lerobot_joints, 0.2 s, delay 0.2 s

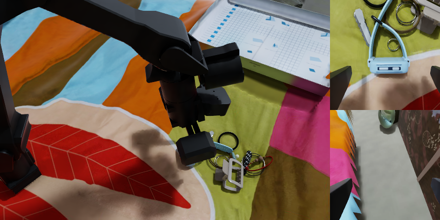R joints 0 71 75 -44 -1 -1, 356 -470 293, 76 2 -65, 3 -100 0, 86. L joints -43 102 71 -49 -1 -6, 266 234 75, 15 -11 -98, -59 -81 0, 86. Camera -42 31 549, 52 45 -72, 66 -75 0
{"right_j1.pos": 0.1, "right_j2.pos": 70.9, "right_j3.pos": 74.8, "right_j4.pos": -44.3, "right_j5.pos": -1.2, "right_j6.pos": -0.9, "right_grip.pos": 100, "left_j1.pos": -42.7, "left_j2.pos": 102.1, "left_j3.pos": 71.5, "left_j4.pos": -48.8, "left_j5.pos": -0.7, "left_j6.pos": -6.4, "left_grip.pos": 100}

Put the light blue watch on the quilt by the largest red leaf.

{"right_j1.pos": 0.1, "right_j2.pos": 70.9, "right_j3.pos": 74.8, "right_j4.pos": -44.3, "right_j5.pos": -1.2, "right_j6.pos": -0.9, "right_grip.pos": 100, "left_j1.pos": -42.5, "left_j2.pos": 103.2, "left_j3.pos": 71.2, "left_j4.pos": -49.0, "left_j5.pos": -1.0, "left_j6.pos": -7.1, "left_grip.pos": 100}
